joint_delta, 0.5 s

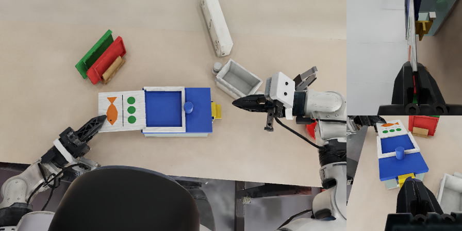R joints -52 -64 50 32 57 -13 78, 303 -129 112, 3 89 -45, 100 -3 0, 0. L joints 19 32 16 -8 71 -49 20, 231 160 70, 80 -59 -3, -1 4 -100, 4. Camera 76 -27 682, 30 5 -95, 17 -99 0

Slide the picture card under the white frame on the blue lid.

L466501474515507494489496
